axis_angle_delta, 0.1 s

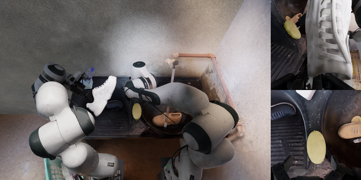R 402 15 114, -14 5 -99, -12 -99 -4, 89. L 349 253 246, -42 -75 -50, -49 -27 83, 13. Camera -132 36 1102, 55 -2 -84, -5 -100 -1

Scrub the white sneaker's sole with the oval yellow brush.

right position: -0.4 -0.7 -0.2; rotation: -0.88 0.41 0.23 2.1
left position: 0.0 0.0 0.0; gripper: 0.0
